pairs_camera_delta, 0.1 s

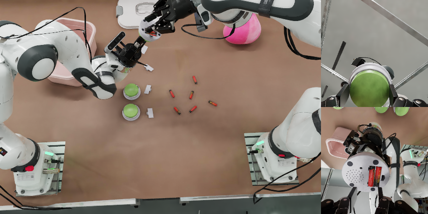R -39 -280 900, -81 27 52, 10 94 -34, 36. L -51 -263 960, 49 -36 -79, -42 69 -58, 67. Camera 1195, -1 -39 -92

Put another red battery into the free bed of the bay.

R: position x=+7 y=+13 z=-8 rotation rx=-1.4 ry=+0.9 rz=+0.7 | L: position x=+0 y=+0 z=+0 rotation rx=+0.0 ry=+0.0 rz=+0.0 grip=-39
